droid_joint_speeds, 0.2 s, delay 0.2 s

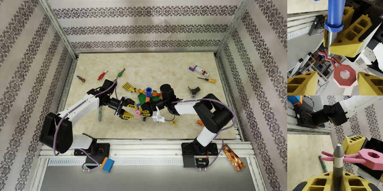R joints 38 96 36 37 -71 -92, 170 24 162, -35 93 -12, 29 23 93, 9. L joints -22 77 47 -41 73 -61, 155 62 200, -31 -91 -29, 55 -42 72, 49. Camera -173 -11 966, 49 2 -87, 0 -100 -2

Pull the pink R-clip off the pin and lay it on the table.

[0.00, 0.00, 0.00, 0.00, 0.00, 0.00, 1.00, 0.00, 0.00, -0.01, 0.02, 0.00, 0.00, 0.48]
